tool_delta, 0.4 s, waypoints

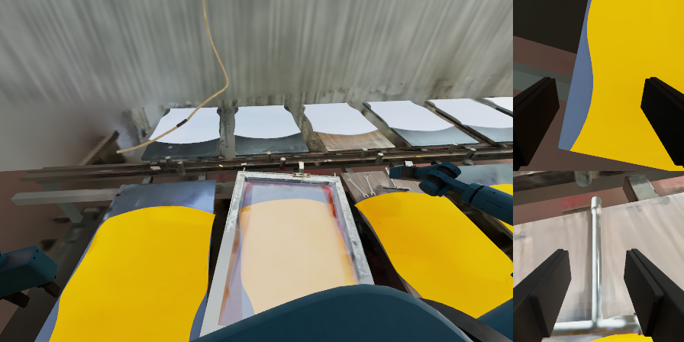R 628 640 741, 11 69 71, 99 1 -16, 38. L -542 592 228, 0 100 0, 93 0 36, 58. Base. Head -20 40. Camera 698, 0 64 77, 100 0 0

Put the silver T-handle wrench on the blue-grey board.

R481498533500501499499 L500500500500500500501 E501500
